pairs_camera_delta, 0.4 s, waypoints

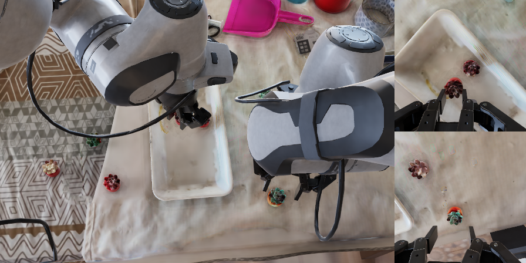R 153 103 815, -10 62 78, 96 27 -10, 54. L -37 -26 886, -3 41 91, 77 59 -24, 29. Camera 849, 2 -40 -92

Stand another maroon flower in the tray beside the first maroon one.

R: position x=+0 y=+0 z=+0 grip=-1 | L: position x=+9 y=+3 z=+11 rotation rx=+0.0 ry=+0.2 rz=-0.7 grip=-12
